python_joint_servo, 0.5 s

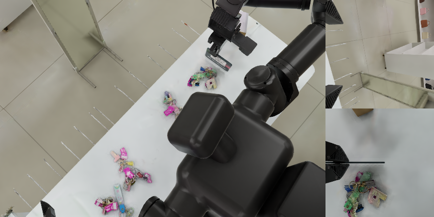R joints 121 -78 -111 -123 34 -62 54, 223 -402 86, 1 0 -100, 4 100 0, 3. L joints 6 34 46 -141 -19 82 -91, 374 444 234, 74 -29 -61, -36 -93 1, 103. Camera 44 194 1316, 16 -23 -96, -81 -59 0
right.servo_j([2.108, -1.355, -1.933, -2.140, 0.596, -1.076, 0.951])
right.gripper.move(0.003)
left.servo_j([0.097, 0.601, 0.798, -2.459, -0.333, 1.426, -1.582])
left.gripper.move(0.103)

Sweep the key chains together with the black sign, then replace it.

right.servo_j([2.111, -1.363, -1.921, -2.139, 0.615, -1.067, 0.938])
right.gripper.move(0.000)
